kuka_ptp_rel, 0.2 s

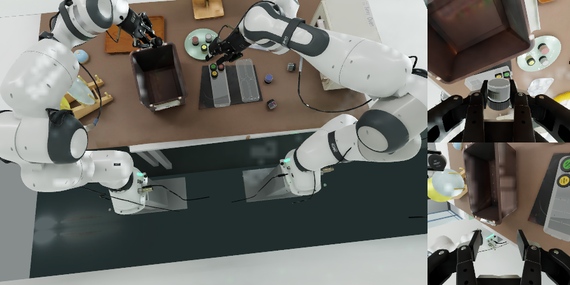R joints 31 -22 0 -138 51 127 -1, 361 -38 259, -6 71 -71, 6 -70 -71, 57. L joints -9 -15 -10 -124 -32 114 -76, 469 183 263, 0 -46 -89, 96 -24 13, 33. Camera -209 7 1086, 28 -2 -96, -10 -99 -1

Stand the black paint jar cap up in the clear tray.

R: PTP_REL {A1 0.03, A2 0.23, A3 0.05, A4 0.17, A5 0.14, A6 0.37, A7 -0.14}
R: GRIP(56.9)
L: PTP_REL {A1 -0.84, A2 -1.20, A3 -1.08, A4 -1.65, A5 -2.24, A6 1.61, A7 -2.10}
L: GRIP(0.0)
